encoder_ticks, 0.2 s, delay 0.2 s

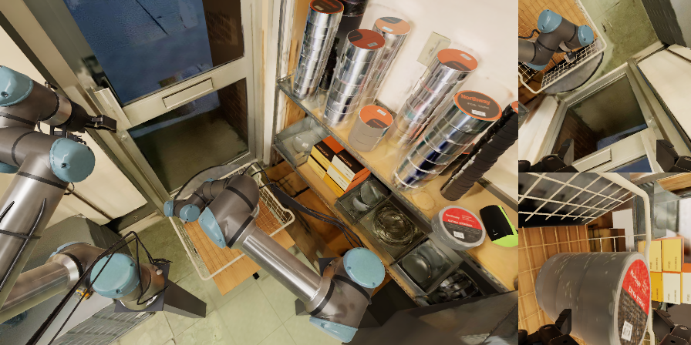R joints 143 -13 63 -102 -137 226, 436 106 -344, 32 -78 -54, 21 -50 84, 87. L joints 72 -125 112 -103 -82 -15, 378 418 305, 46 1 -89, 1 100 2, 88. Camera -162 -43 889, 54 -2 -84, -3 -100 0
3670,1897,2765,883,493,4625,87,2869,623,3327,877,1120,1875,88

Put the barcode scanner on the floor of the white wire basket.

3675,1792,2813,944,497,4630,88,2869,623,3327,877,1120,1875,88
